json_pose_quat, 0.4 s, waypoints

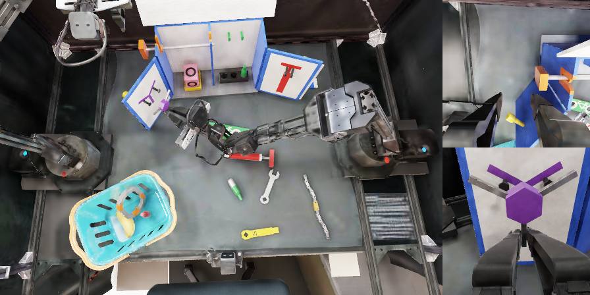R 120 165 123, 53 85 -2, 85 -53 0, 4. L 275 264 293, 0 -1 -100, 4 -100 1, 32. Camera -182 14 814, 25 -1 -97, -5 -100 -1
{"right": {"position": [0.120, 0.165, 0.123], "rotation": [0.338, -0.623, -0.345, -0.615], "gripper": 0.004}, "left": {"position": [0.275, 0.264, 0.293], "rotation": [0.003, 1.000, 0.021, 0.000], "gripper": 0.032}}

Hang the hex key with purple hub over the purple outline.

{"right": {"position": [0.133, 0.176, 0.130], "rotation": [0.338, -0.621, -0.338, -0.622], "gripper": 0.000}, "left": {"position": [0.275, 0.265, 0.293], "gripper": 0.033}}
